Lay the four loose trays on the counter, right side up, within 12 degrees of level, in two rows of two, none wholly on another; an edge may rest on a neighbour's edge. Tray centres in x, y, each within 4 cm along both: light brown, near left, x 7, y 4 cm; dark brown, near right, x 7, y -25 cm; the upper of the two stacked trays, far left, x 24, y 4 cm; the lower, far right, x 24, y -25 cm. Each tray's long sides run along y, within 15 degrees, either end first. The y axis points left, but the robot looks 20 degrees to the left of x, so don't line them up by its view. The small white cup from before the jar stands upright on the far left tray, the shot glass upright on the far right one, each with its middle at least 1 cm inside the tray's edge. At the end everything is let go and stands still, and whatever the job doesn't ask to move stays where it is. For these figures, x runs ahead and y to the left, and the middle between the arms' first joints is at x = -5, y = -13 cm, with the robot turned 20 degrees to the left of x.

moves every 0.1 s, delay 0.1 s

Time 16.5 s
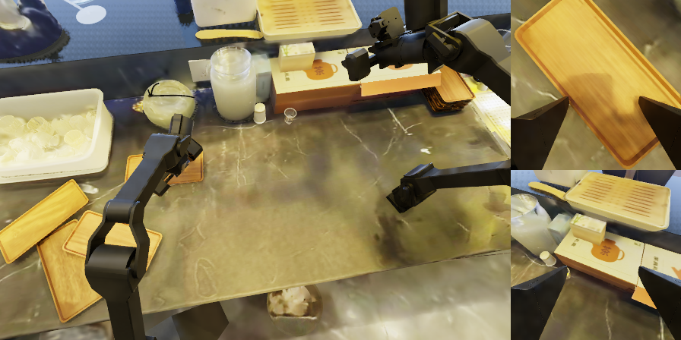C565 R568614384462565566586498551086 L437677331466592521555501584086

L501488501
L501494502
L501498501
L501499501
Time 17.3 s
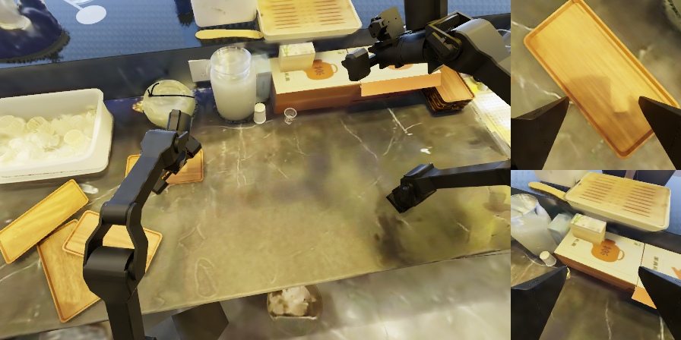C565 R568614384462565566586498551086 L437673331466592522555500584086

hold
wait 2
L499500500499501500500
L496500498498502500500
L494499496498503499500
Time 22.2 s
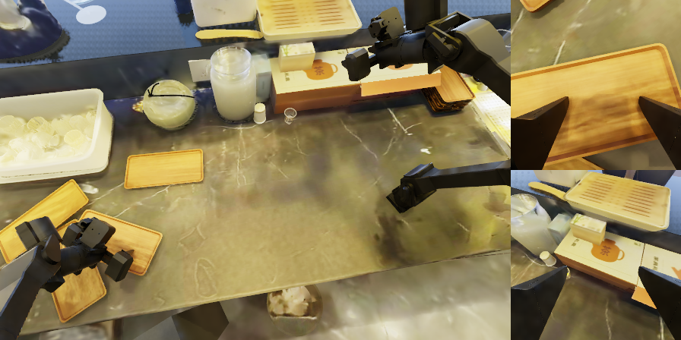C565 R568614384462565566586498551086 L408677276518591537588502453086

L507503501500497499500
L507503501500497499500
L507503501500498499500
L507503500501498499500
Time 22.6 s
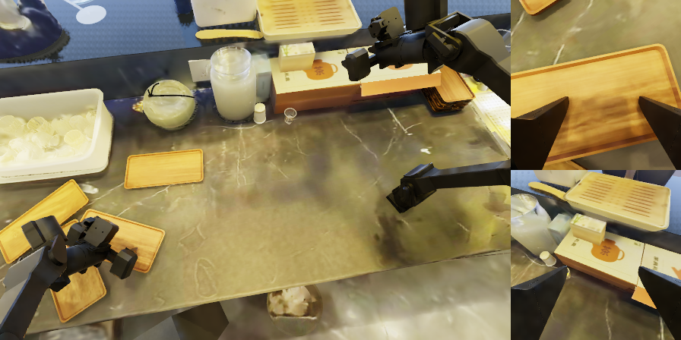C565 R568614384462565566586498551086 L410677277517591539590502456086

L507503500501497499500
L507503500500497499500
L508503500500498498500
L507503500500497499500
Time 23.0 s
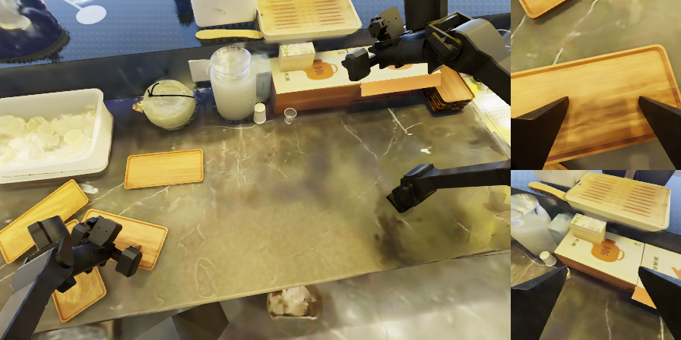C565 R568614384462565566586498551086 L412677278516590542592503460086

L507503500501497499500
L507503500501497498500
L507503501
L507503501501498499500
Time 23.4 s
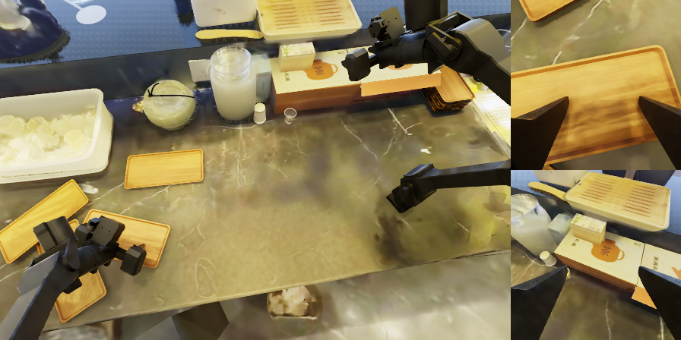C565 R568614384462565566586498551086 L414677279515589544593503463086

L507503500501497499500
L507503500501497499500
L507502500501497498500
L507503500502497498500
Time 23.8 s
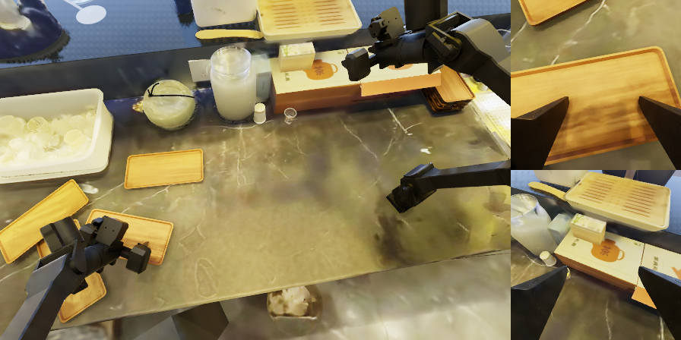C565 R568614384462565566586498551086 L416677280514587547594503466086

L507503500502498499500
L507503500502498499500
L507503499502498498500
L507503500502497498500
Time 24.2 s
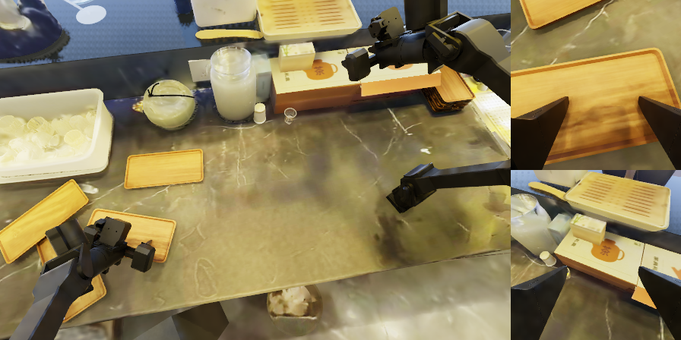C565 R568614384462565566586498551086 L419677281513585551595503470086

L507503501502497499500
L507503500502497499500
L507503500502498498500
L507503500502498498500
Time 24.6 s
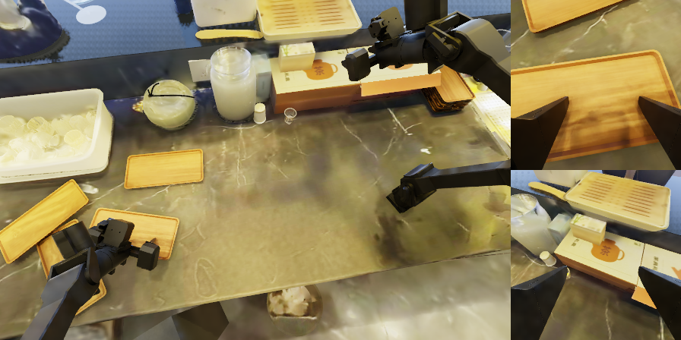C565 R568614384462565566586498551086 L421677281513583555597503474086

L506502501502497499500
L507502501503497499500
L506502501503497498500
L507503501502497498500
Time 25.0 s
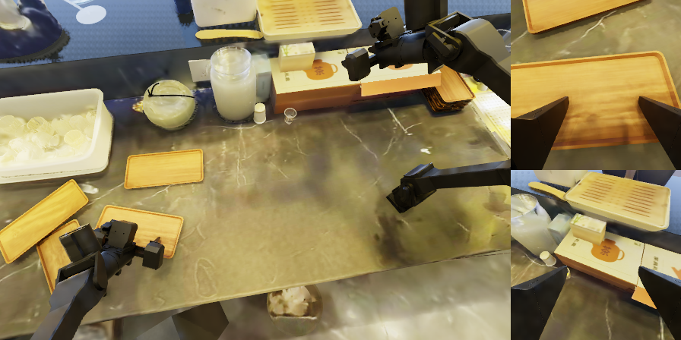C565 R568614384462565566586498551086 L423677282512580558597502478086

L507503501502497499500
L508504501502498499500
L507504501501497498500
L508504501500498498500
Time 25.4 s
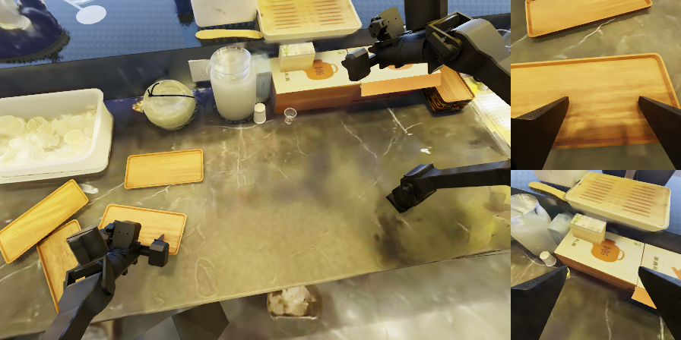C565 R568614384462565566586498551086 L426677284511577563598501482086

L507504501500498499500
L508504501500497499500
L508505500
L505504499
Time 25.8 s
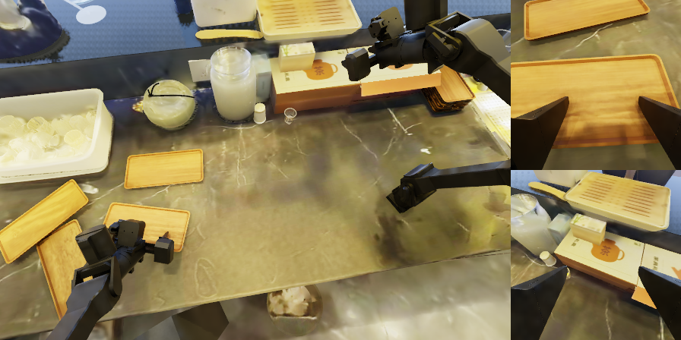C565 R568614384462565566586498551086 L429677285510576565599500485086

L504504499499498499500
L506504499
L506505498
L505504499499498499500
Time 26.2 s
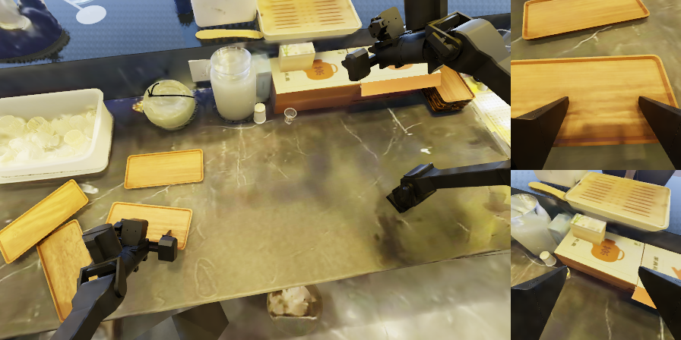C565 R568614384462565566586498551086 L431677286509575565599499488086

L505504499
L505504499
L504504498498499500500
L504504498
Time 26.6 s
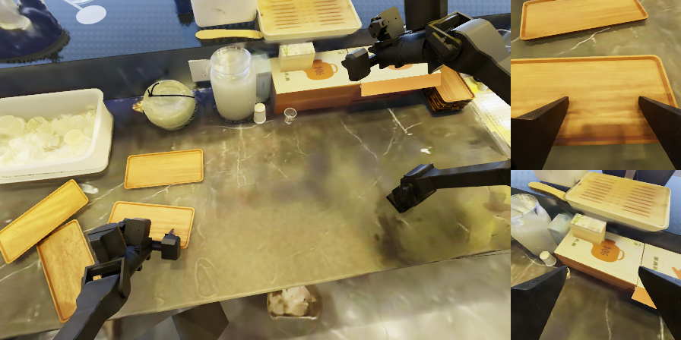C565 R568614384462565566586498551086 L432677286508575566599498489086

L505504499499498500500
L505504499
L504505498498498499500
L504504499
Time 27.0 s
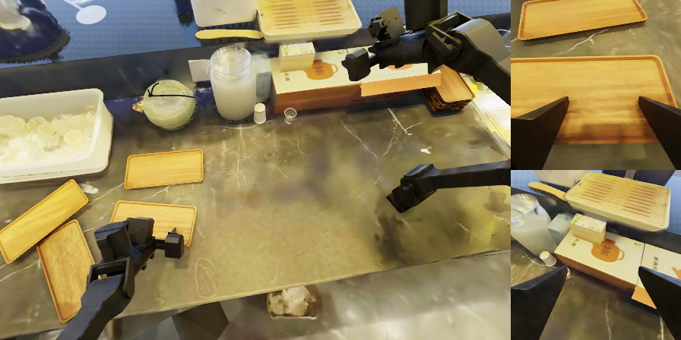C565 R568614384462565566586498551086 L434677287507575566600498492086

L505504499
L505504499499499500500
L505504499499498500500
L503504498
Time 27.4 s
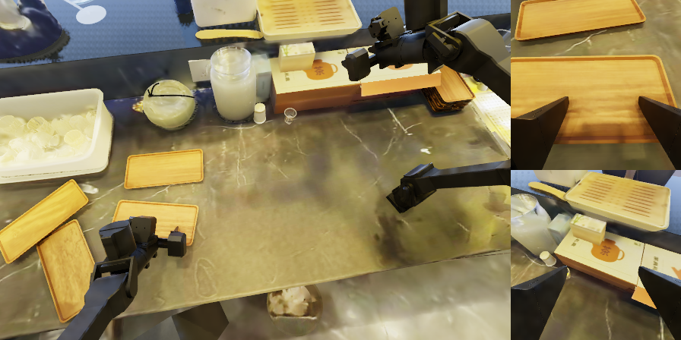C565 R568614384462565566586498551086 L435677288506575566600498493086

L501504497
L500504497
L501504497
L501504497
L500504497
L500504497
L501503498
L501503497
L500503497
L500504497
L500503498
L501503498
L501503498
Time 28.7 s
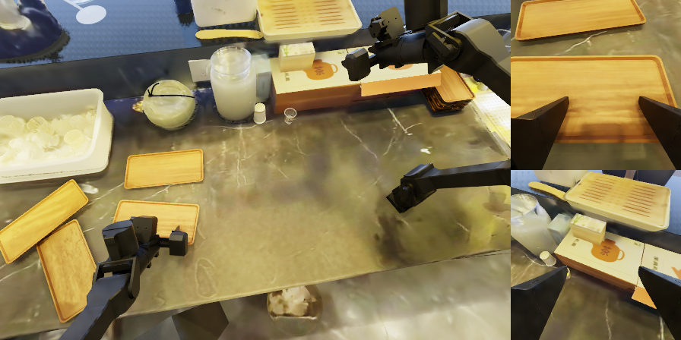C565 R568614384462565566586498551086 L436677288505575566600498494086

L500503498
L500503498
L504502499498499500500
L507502500498498500500
L508502501499497500500
L509503501499497499500
L509503501499497499500
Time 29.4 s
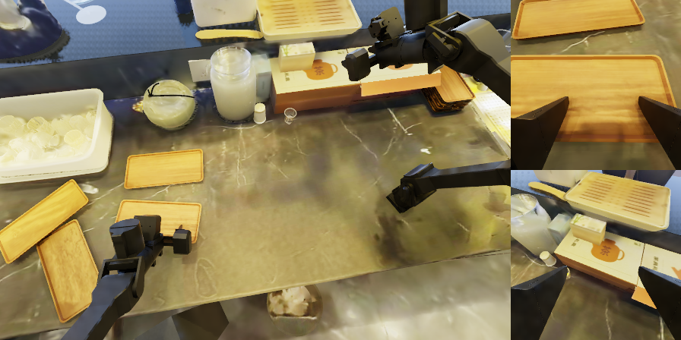C565 R568614384462565566586498551086 L438677288503575566600498497086

L509503501499497500500
L510503502499497500500
L509504501499497500500
L509504501499497499500
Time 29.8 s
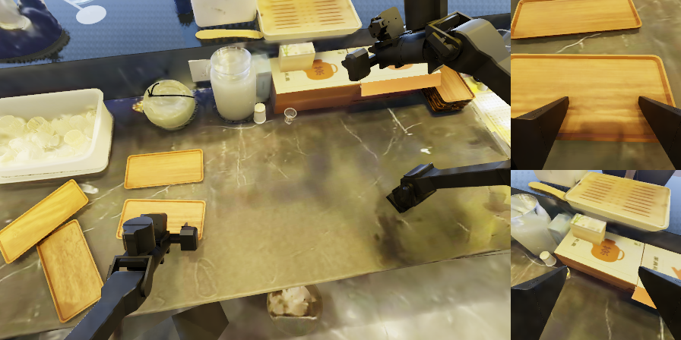C565 R568614384462565566586498551086 L442678290500575566600498502086

L509503502499497499500
L509503501498496500500
L509503501499497500500
L509503501499497499500
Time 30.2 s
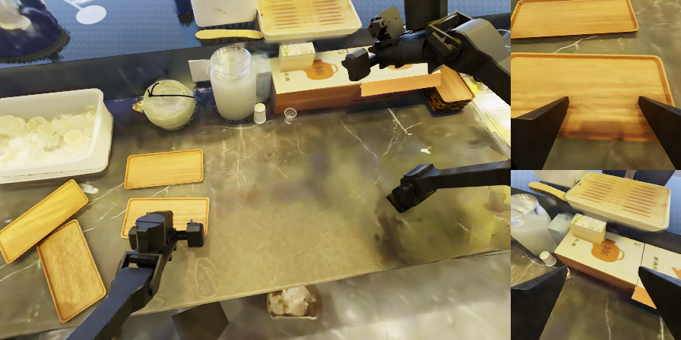C565 R568614384462565566586498551086 L445677291497575566600498507086

L509503501498497500500
L509503501498497500500
L508503501499497500500
L509503501499497500500
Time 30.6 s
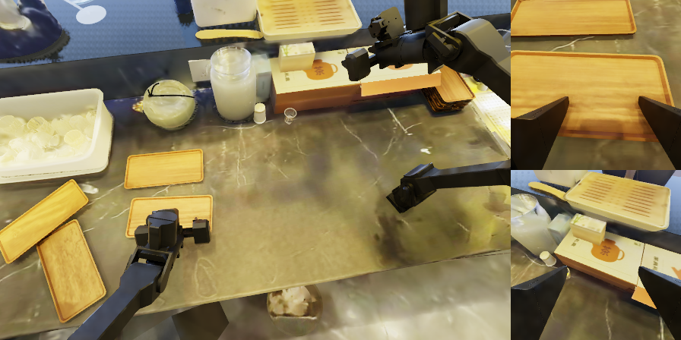C565 R568614384462565566586498551086 L448677292494575566599498511086

L509503502499497500500
L509503502499497499500
L509503501499497499500
L509503501498497500500
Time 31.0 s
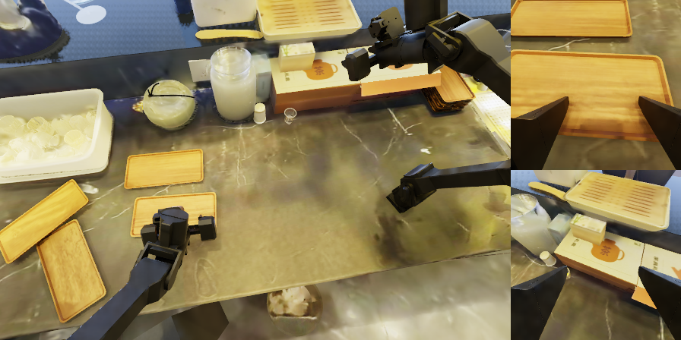C565 R568614384462565566586498551086 L451677294491575566599498515086

L509503501498497500500
L509502501498497499500
L508503501498497499500
L509503502498498499500
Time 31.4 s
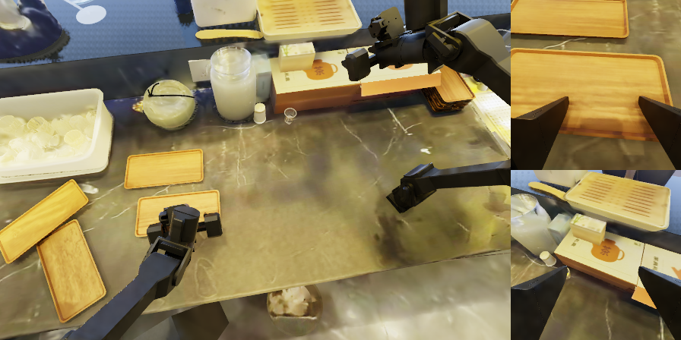C565 R568614384462565566586498551086 L454678295488575565598498520086

L509503502497498500500
L509502502497497499500
L509503501496497499500
L508503501496498499500
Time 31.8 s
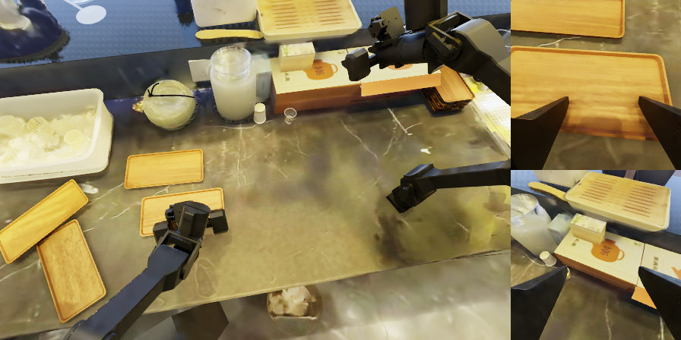C565 R568614384462565566586498551086 L458678296486577562597498524086

L508503501496498499500
L508503501496498499500
L509503501496498499500
L509503501496498499500
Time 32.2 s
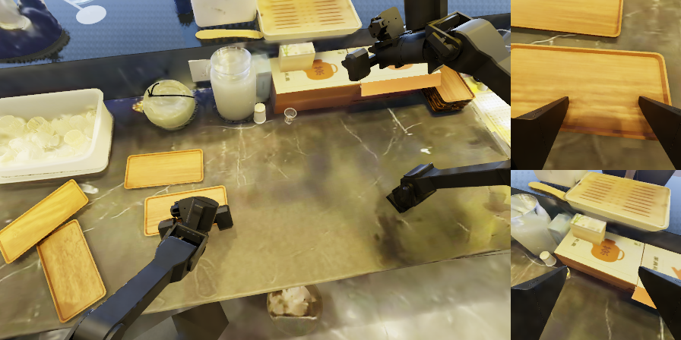C565 R568614384462565566586498551086 L460678297485580558596498527086

L508503501496498499500
L508503501496498499500
L508503501497498499500
L505497500
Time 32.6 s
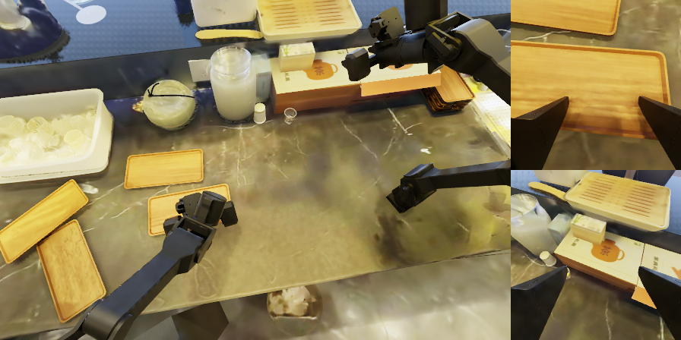C565 R568614384462565566586498551086 L463678298484582554595498531086

L502490499
L501487499
L501484501
L501484501
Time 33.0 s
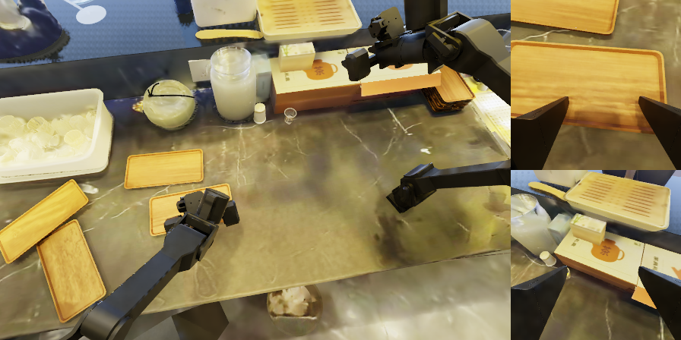C565 R568614384462565566586498551086 L464675298484584552595499531086

L501490501
L501496501
L501498501
L501498501
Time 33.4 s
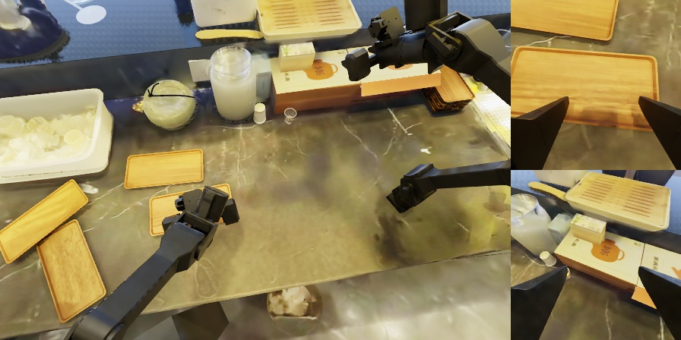C565 R568614384462565566586498551086 L464672298484584552595499531086

L501498501
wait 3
L500500501
L498501501499501501500
L497501501498503503500
L494501501496505504500
L492502501495507505500
L490502501494509506500
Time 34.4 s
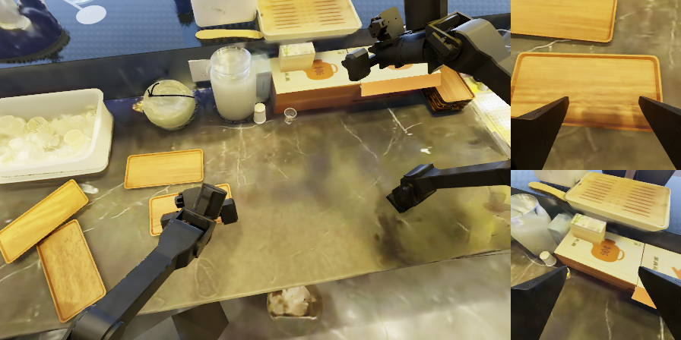C565 R568614384462565566586498551086 L463672298483585550596504526086

L488502502494510507500
L487503501492511507500
L485503501491512508500
L485502501491514508500
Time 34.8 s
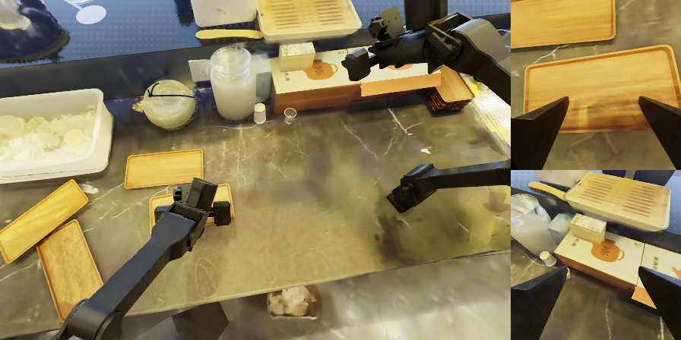C565 R568614384462565566586498551086 L459673299482587545598513514086

L484503501491516508500
L483503501490516508500
L481502500489517507500
L481502499489518507500
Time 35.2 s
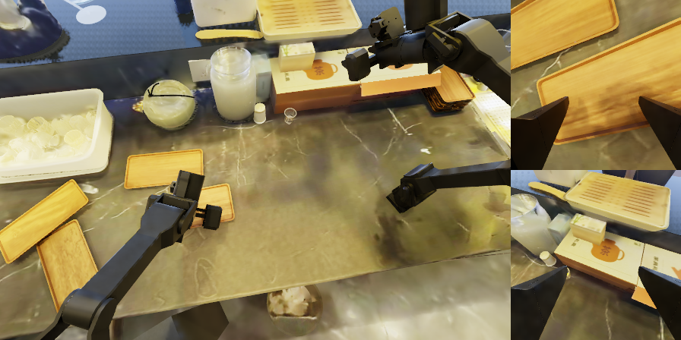C565 R568614384462565566586498551086 L452674299482591536596524487086

L480502499489519506500
L481502499489519505500
L480502498489519504500
L480502497489520504500
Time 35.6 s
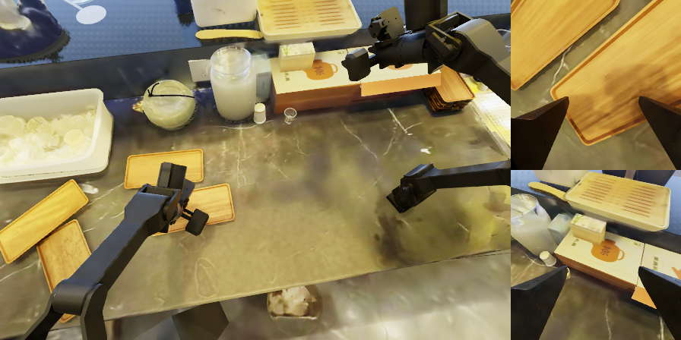C565 R568614384462565566586498551086 L445674299483595528589527462086

L481501496489520503500
L481501496490520502500
L481500496490519501500
L482500495491520500500
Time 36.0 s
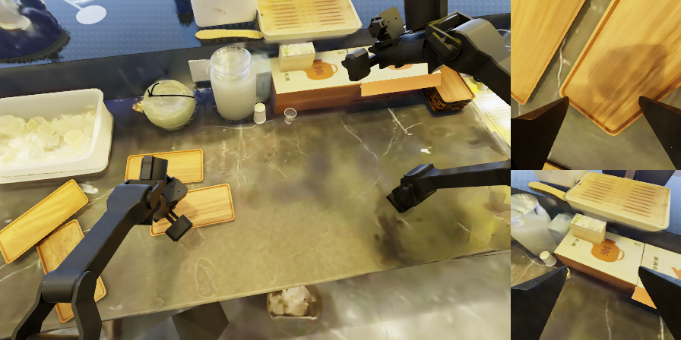C565 R568614384462565566586498551086 L437675298487598516572521433086

L483500495492519499500
L483501495492518499500
L484500495493517499500
L486499495494516498500
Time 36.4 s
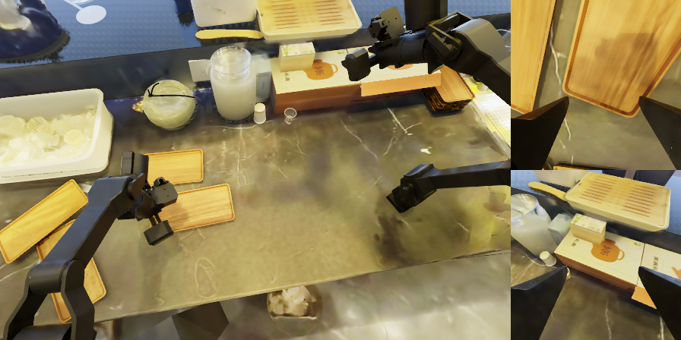C565 R568614384462565566586498551086 L430675296492599508552511415086

L487499495495515498500
L489499495496514497500
L490499495496512497500
L491500495496510498500
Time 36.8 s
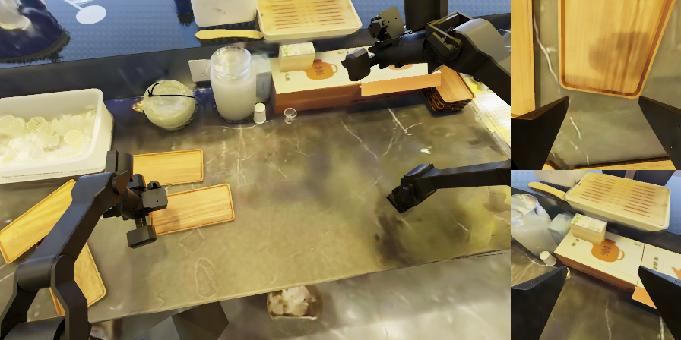C565 R568614384462565566586498551086 L426674294496600503536504407086

L492500496497509498500
L494500497498507498500
L496500498499505498500
L498500499500503499500
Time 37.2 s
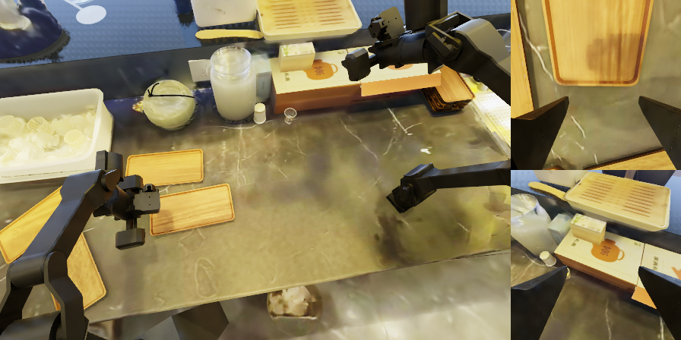C565 R568614384462565566586498551086 L422674292500600500523500403086

hold
hold
hold
hold
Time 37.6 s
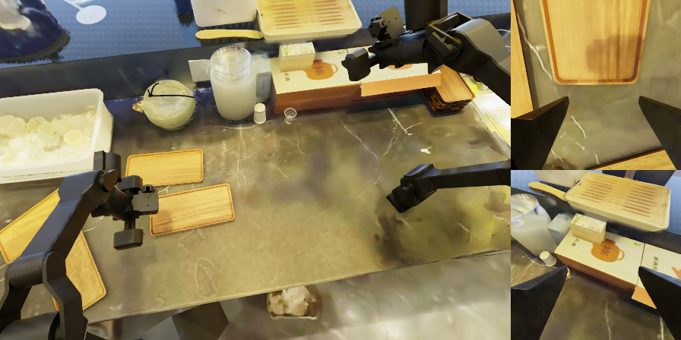C565 R568614384462565566586498551086 L422674292501600499522499402086

hold
L500506500499500500470
L499512500500500500470
L499515500500500500484
L499515500500500500506
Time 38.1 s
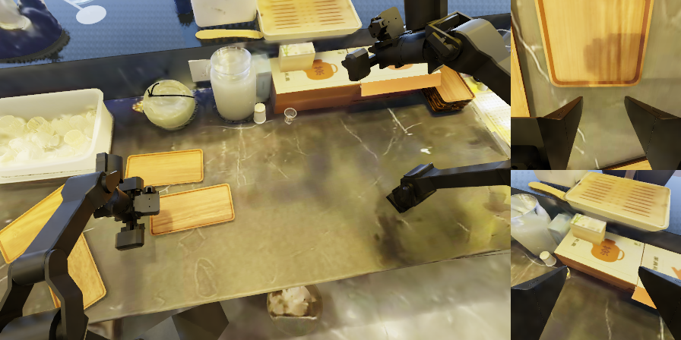C565 R568614384462565566586498551086 L422677292501600499522499402053

L499515500
L499512500
L506506501
L512501502500499500500
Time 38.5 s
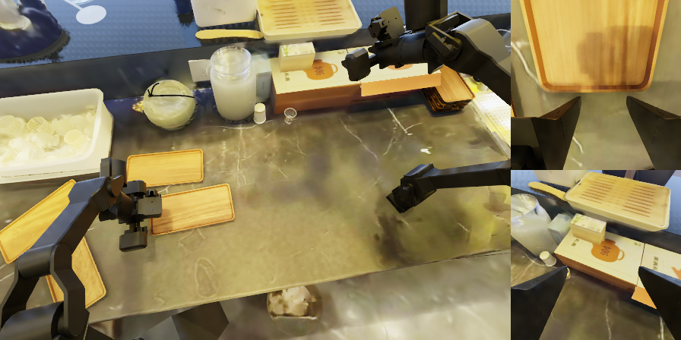C565 R568614384462565566586498551086 L421681292501600499522499402055

L515500502500498500500
L515500502
L514500502500498500500
L514500502
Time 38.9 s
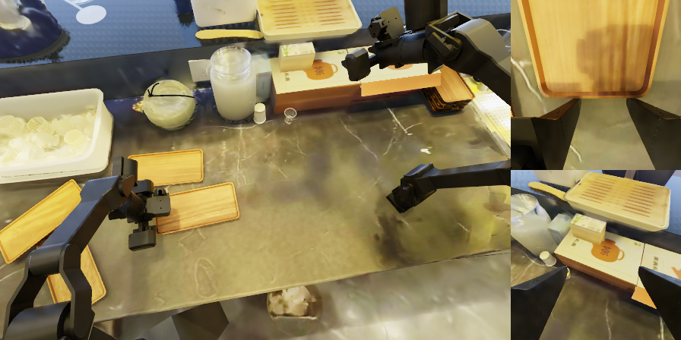C565 R568614384462565566586498551086 L427682292501600499523499403055

L515500502500498500500
L514500502
L514499503500498500500
L514499504
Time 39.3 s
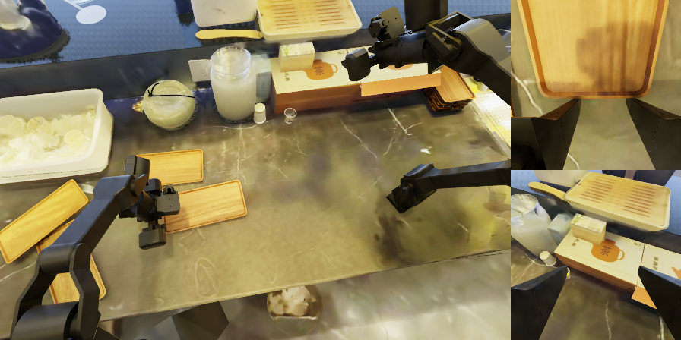C565 R568614384462565566586498551086 L433682293501600499526499403055

L514500504500498500500
L515500503
L514500503500498499500
L514500504
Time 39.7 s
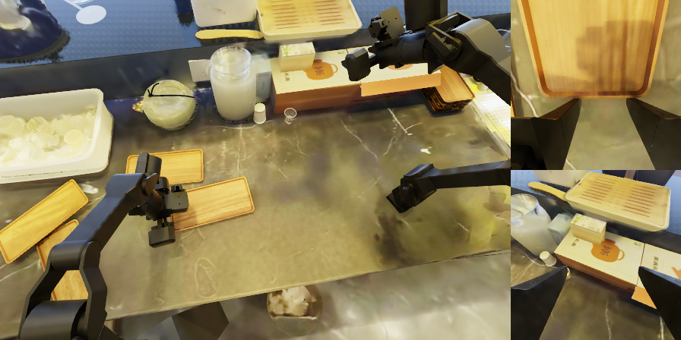C565 R568614384462565566586498551086 L439682294501600499528499404055

L514500505501498500500
L514500504
L514500504
L514499505500499500500
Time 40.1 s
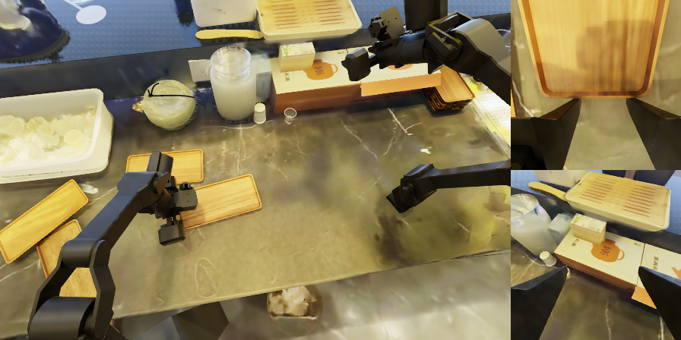C565 R568614384462565566586498551086 L444682296501600499530499405055

L514499505
L514500505500498499500
L514500505
L514500504
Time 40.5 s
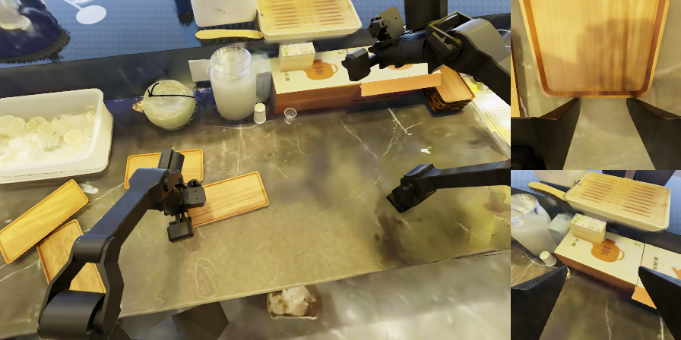C565 R568614384462565566586498551086 L450682298501600499531499405055

L515500505
L514500504
L514500505500499500500
L514500506
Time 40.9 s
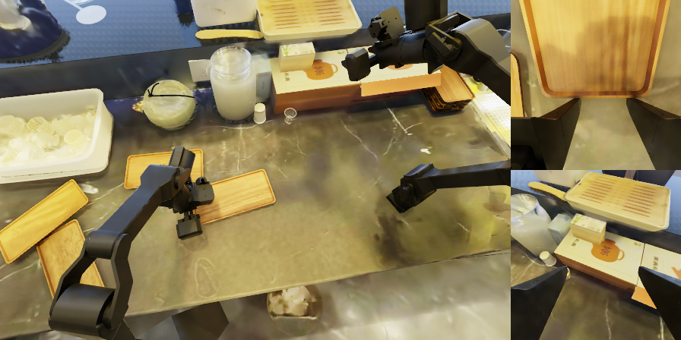C565 R568614384462565566586498551086 L455682299501600499532499405055

L515500506
L514499505
L514499506
L513500506
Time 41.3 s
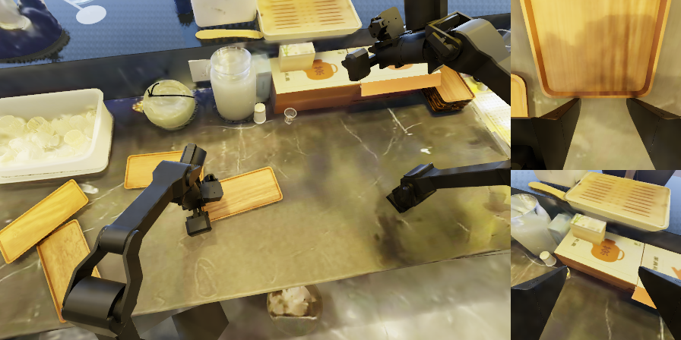C565 R568614384462565566586498551086 L460682301501600499532499405055

L514500505
L514500505
L514499506
L513499507
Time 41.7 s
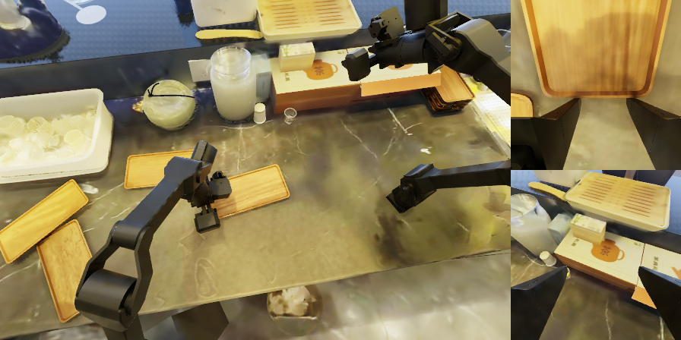C565 R568614384462565566586498551086 L466682304501600499532499405055

L514499507
L513500506
L514500506
L514500506
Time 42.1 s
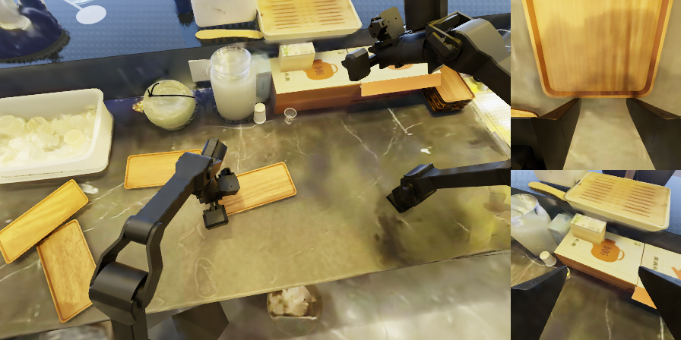C565 R568614384462565566586498551086 L472682306501600499532499405055

L514499506
L514499507
L508500504
L508500504
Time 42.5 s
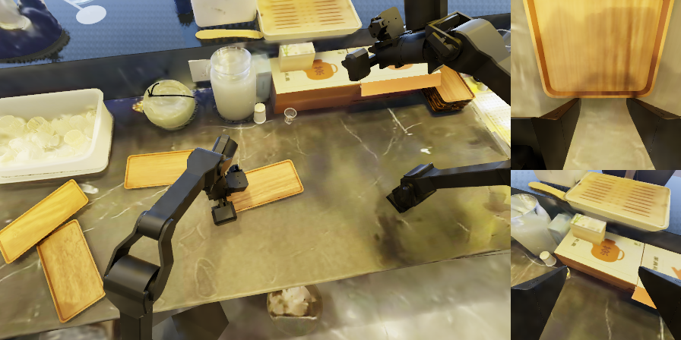C565 R568614384462565566586498551086 L477682308500600499532499405055

L510500505500501499500
L514499507
L514499507
L514499507
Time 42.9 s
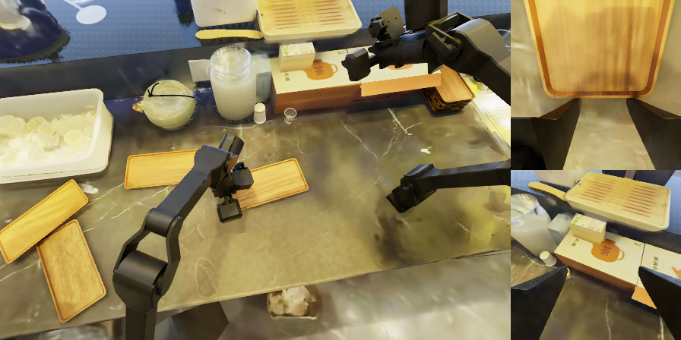C565 R568614384462565566586498551086 L481682310501600499531499405055

L513499507500501500500
L513500506
L511500505
L511500505500501499500
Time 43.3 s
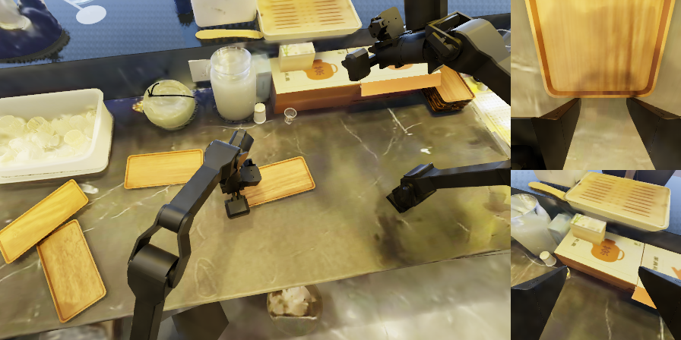C565 R568614384462565566586498551086 L486682313501600499530499405055

L512500506501501497500
L513500506501501497500
L514499506501501497500
L515499507501502497500
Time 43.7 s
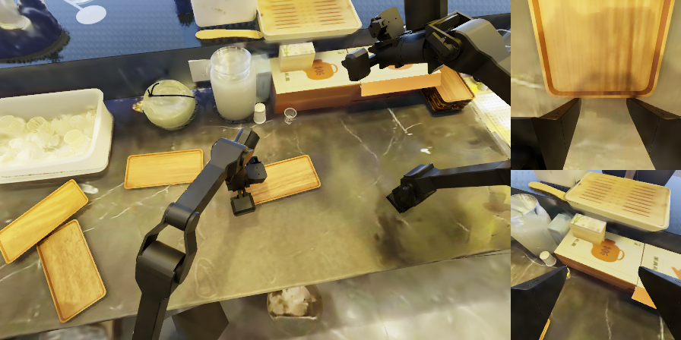C565 R568614384462565566586498551086 L490682315503600500529499404055

L515499507501502496500
L514499507501501496500
L511499505501501497500
L511499505501501495500
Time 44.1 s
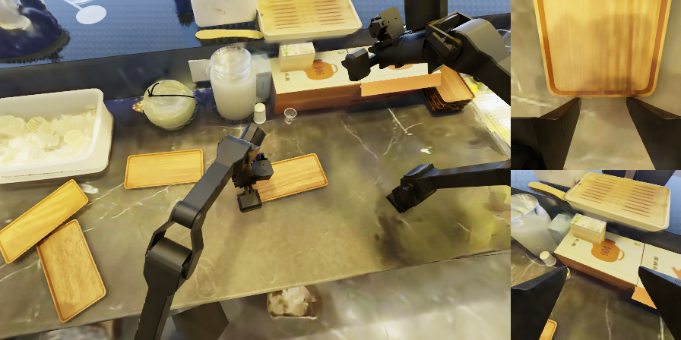C565 R568614384462565566586498551086 L496681318508600501527499404055

L512499506502502493500
L514499507502502492500
L514500507502503492500
L513499506502502493500
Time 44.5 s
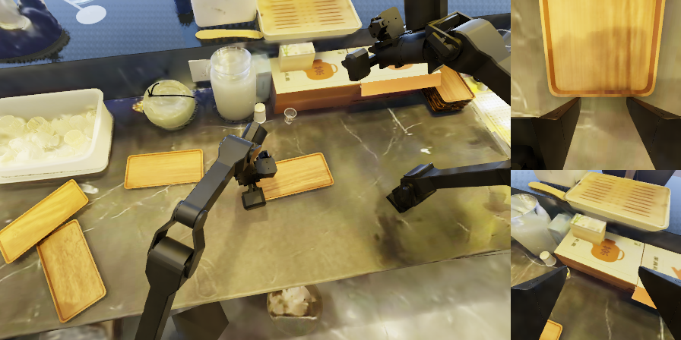C565 R568614384462565566586498551086 L501681320517598503525499403055

L512499506502502493500
L513499506502502492500
L514499506502502492500
L512499506502502492500
